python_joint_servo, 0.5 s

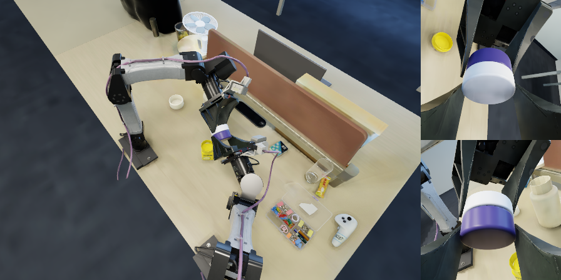R joints 35 75 28 68 -38 40, 223 -10 285, 26 92 28, 89 -12 -43, 60. L joints -27 95 91 -53 68 6, 233 18 297, -24 -92 -31, -69 -6 72, 60. Camera -23 -273 877, 30 41 -86, 79 -61 -1
right.servo_j([0.604, 1.310, 0.481, 1.194, -0.659, 0.693])
right.gripper.move(0.060)
left.servo_j([-0.464, 1.660, 1.595, -0.930, 1.195, 0.103])
left.gripper.move(0.060)

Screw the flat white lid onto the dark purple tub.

right.servo_j([0.613, 1.312, 0.493, 1.198, -0.647, 0.737])
right.gripper.move(0.018)
left.servo_j([-0.477, 1.639, 1.585, -0.912, 1.183, 0.213])
left.gripper.move(0.018)
